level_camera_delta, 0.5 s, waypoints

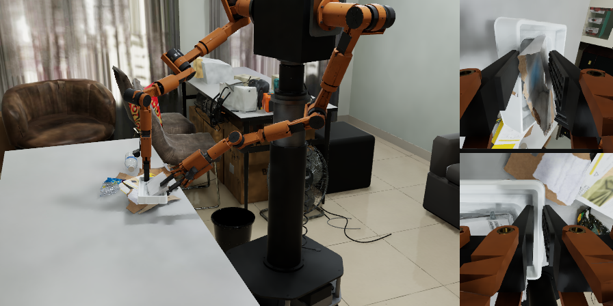R -333 771 1830, -6 99 9, -14 -10 99, 8. L -242 769 1735, -81 59 -4, -57 -80 -21, 28. Base. Camera 910, 0 34 94, 100 0 0

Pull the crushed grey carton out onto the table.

R502500500501498500492 L504496498499500501473 B500500500
